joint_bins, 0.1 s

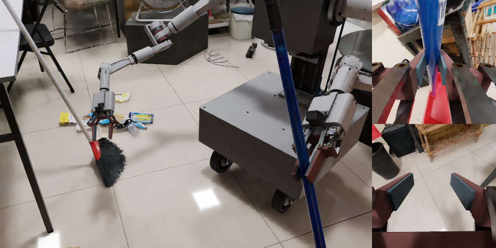R joints 134 -55 -121 -49 97 56 -57, 745 -356 417, 54 62 -57, 65 -74 -19, 60. L joints -132 -43 149 -119 9 78 -46, 766 457 782, 92 22 -32, 4 -88 -48, 19. Torso joints 182. Base. Camera 1247 638 1209, -57 -59 -56, -72 70 0

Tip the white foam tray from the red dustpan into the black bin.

128 128 128 128 128 128 128 197 128 124 130 128 133 132 129 0 128 128 128 128
